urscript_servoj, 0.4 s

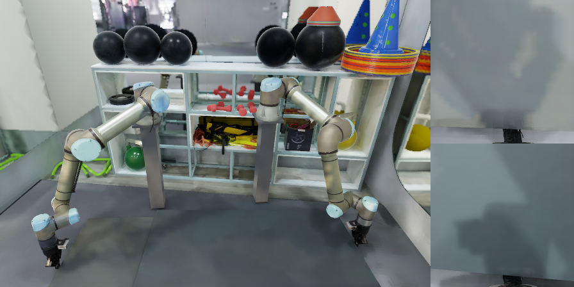R joints 302 22 46 -159 -91 303, -473 -821 -862, 0 0 -100, 100 0 0, 0. L joints 214 22 44 -157 -88 34, -489 838 -851, -5 0 -100, -100 -1 5, 0. Camera -1486 89 349, 89 -8 -45, -9 -100 0
servoj([5.2737, 0.3804, 0.7976, -2.7679, -1.5814, 5.2799]) # right
rq_move(255) # right
servoj([3.7312, 0.3763, 0.7660, -2.7447, -1.5423, 0.5950]) # left
rq_move(255) # left

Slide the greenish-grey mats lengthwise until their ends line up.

servoj([5.2737, 0.3793, 0.7976, -2.7694, -1.5790, 5.2799]) # right
servoj([3.7715, 0.3467, 0.8674, -2.8178, -1.5425, 0.6340]) # left
